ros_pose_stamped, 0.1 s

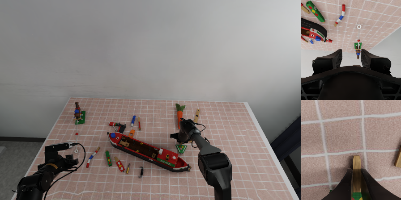R 469 -208 14, 16 -3 -99, -9 -100 1, 8. L 255 344 216, 68 13 -72, -19 98 0, 41. Camera -43 -37 890, 70 2 -71, 3 -100 0
right_pose: {position: {x: 0.4691, y: -0.2084, z: 0.0142}, orientation: {x: 0.996, y: -0.047, z: 0.079, w: 0.010}}
right_gripper: {position: 0.0084}
left_pose: {position: {x: 0.2555, y: 0.3437, z: 0.2161}, orientation: {x: -0.088, y: 0.923, z: 0.034, w: 0.373}}
left_gripper: {position: 0.0407}

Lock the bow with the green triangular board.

right_pose: {position: {x: 0.4716, y: -0.2059, z: 0.0479}, orientation: {x: 0.995, y: -0.045, z: 0.089, w: 0.005}}
right_gripper: {position: 0.0000}
left_pose: {position: {x: 0.2555, y: 0.3436, z: 0.2161}, orientation: {x: -0.088, y: 0.923, z: 0.034, w: 0.372}}
left_gripper: {position: 0.0414}
